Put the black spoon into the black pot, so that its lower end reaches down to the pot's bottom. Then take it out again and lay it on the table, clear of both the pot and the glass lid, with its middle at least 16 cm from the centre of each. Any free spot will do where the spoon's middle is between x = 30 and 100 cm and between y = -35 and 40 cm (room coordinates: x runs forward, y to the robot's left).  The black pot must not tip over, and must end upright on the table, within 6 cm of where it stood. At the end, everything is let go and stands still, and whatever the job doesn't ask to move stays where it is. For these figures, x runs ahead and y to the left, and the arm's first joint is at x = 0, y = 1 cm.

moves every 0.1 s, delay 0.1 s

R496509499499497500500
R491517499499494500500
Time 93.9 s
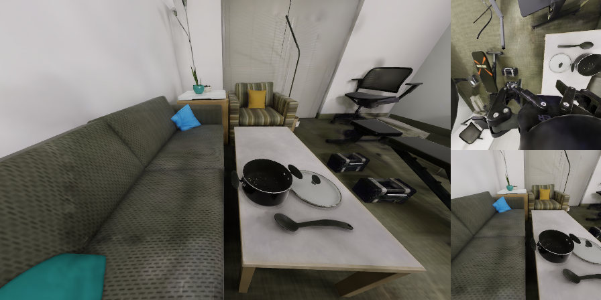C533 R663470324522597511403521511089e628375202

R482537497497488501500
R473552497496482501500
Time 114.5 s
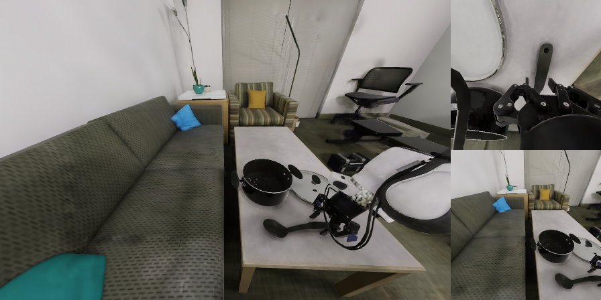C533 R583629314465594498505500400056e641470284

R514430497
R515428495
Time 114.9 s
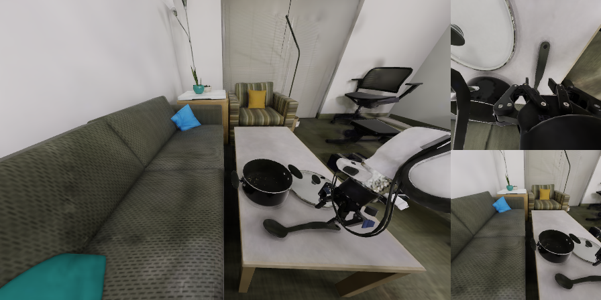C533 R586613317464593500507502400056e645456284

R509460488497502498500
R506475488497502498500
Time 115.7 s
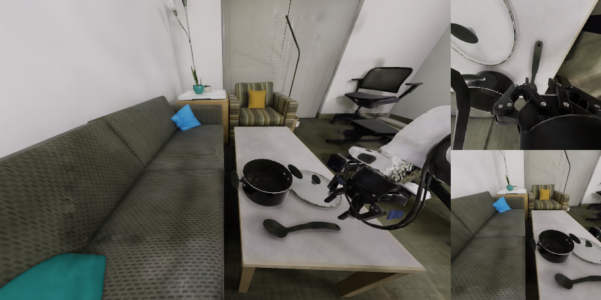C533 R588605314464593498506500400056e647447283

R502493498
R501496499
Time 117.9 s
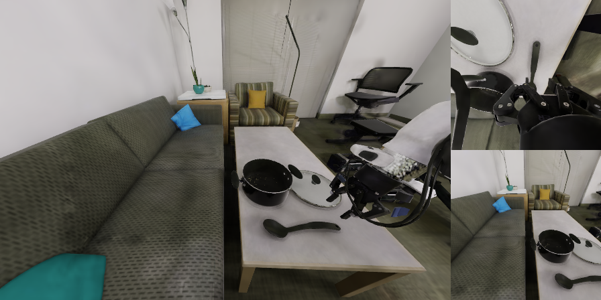C533 R588603314465594497505499400056e647445282

hold
hold
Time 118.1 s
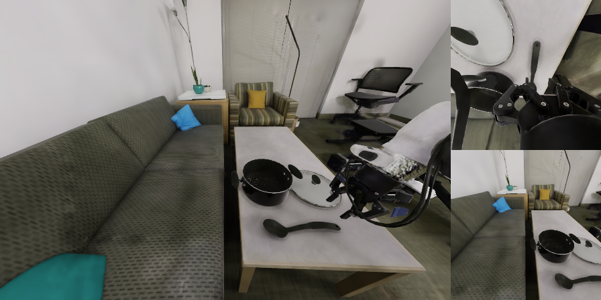C533 R588603314465594497505499400056e647445282

hold
hold
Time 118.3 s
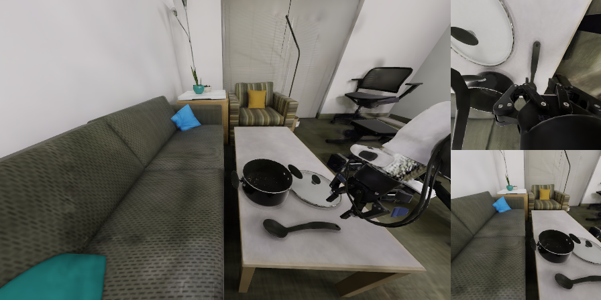C533 R588603314465594497505499400056e647445282

hold
hold
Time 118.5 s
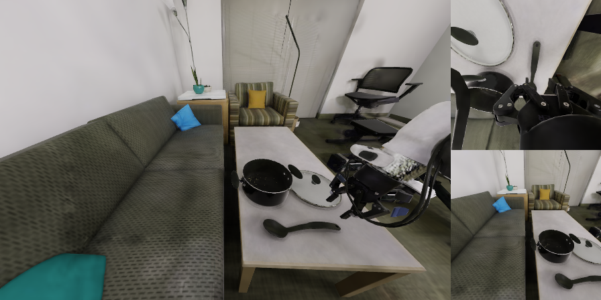C533 R588603314465594497505499400056e647445282

hold
hold
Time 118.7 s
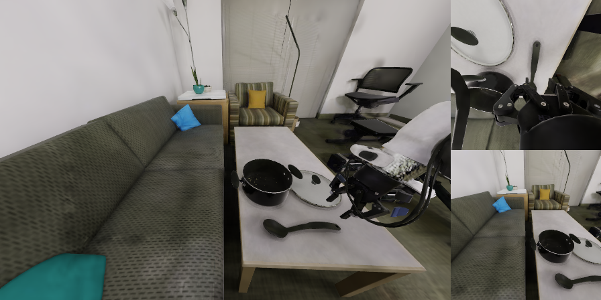C533 R588603314465594497505499400056e647445282

hold
hold
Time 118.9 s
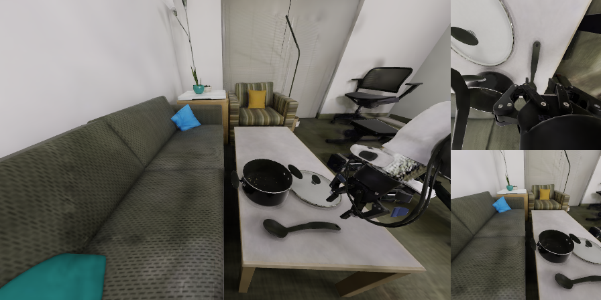C533 R588603314465594497505499400056e647445282

hold
hold
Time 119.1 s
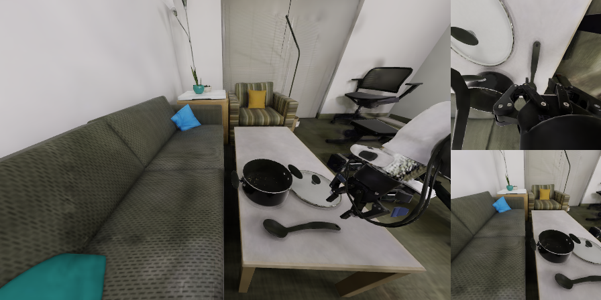C533 R588603314465594497505499400056e647445282

done
